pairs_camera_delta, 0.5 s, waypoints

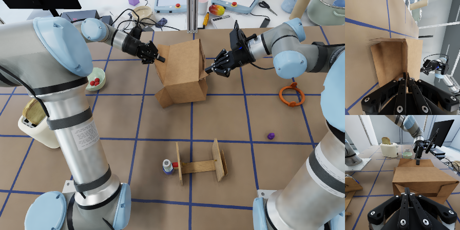R 145 -179 777, -76 25 59, 9 -87 48, 1. L -47 -246 870, 91 38 18, 34 -43 -84, 3. Camera 775, -8 -49 -87

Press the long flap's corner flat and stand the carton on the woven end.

R: position x=+0 y=+27 z=+18 rotation rx=+0.0 ry=-0.1 rz=+0.0 grip=-1 | L: position x=+0 y=+0 z=+0 rotation rx=+0.0 ry=+0.0 rz=-0.1 grip=-3
